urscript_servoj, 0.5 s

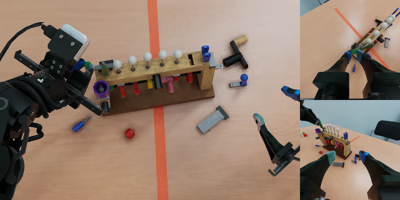R joints -16 42 -17 70 13 25 48, 254 -192 157, 78 61 -10, 62 -78 7, 59. L joints -8 -32 17 96 -32 -20 47, 337 116 164, 57 -44 -70, -62 -79 -1, 11. Camera 40 25 918, 30 -2 -95, -6 -100 0
servoj([-0.2816, 0.7292, -0.2912, 1.2228, 0.2285, 0.4381, 0.8312]) # right
rq_move(91) # right
servoj([-0.1385, -0.5539, 0.2954, 1.6707, -0.5670, -0.3546, 0.8180]) # left
rq_move(225) # left

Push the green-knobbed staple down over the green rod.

rq_move(88) # right
servoj([-0.1291, -0.5473, 0.3033, 1.6479, -0.5426, -0.3546, 0.7809]) # left
rq_move(255) # left
